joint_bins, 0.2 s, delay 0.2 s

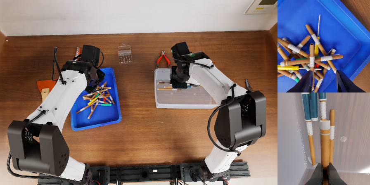R joints 14 112 85 -54 0 106, 391 -155 81, 14 4 -99, -99 6 -14, 7. L joints -10 99 77 -50 -10 -60, 388 216 122, 30 12 -95, 77 -62 16, 29. Camera 67 30 794, 37 -2 -93, -3 -100 1

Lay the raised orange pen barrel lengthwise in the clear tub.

128 134 128 128 128 128 0 128 134 127 130 129 129 78
